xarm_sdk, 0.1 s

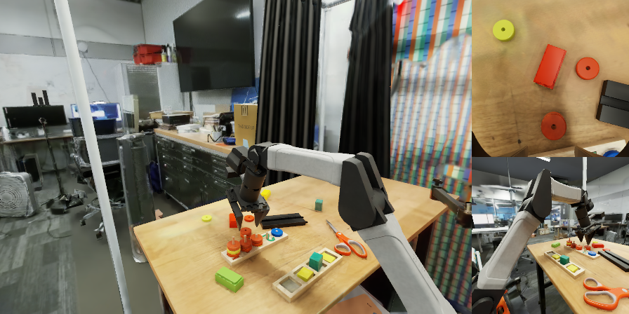R 491 -15 52, 43 -16 -89, -38 -92 -2, 57. Camera 54 470 433, 69 -69 -24, -71 -70 -2
arm.set_servo_cartesian([491.2, -14.6, 52.0, -178.7, -27.1, -23.1])
arm.set_gripper_position(650)

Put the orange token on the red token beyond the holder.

arm.set_servo_cartesian([488.9, -16.0, 76.0, -177.3, -30.0, -24.7])
arm.set_gripper_position(645)
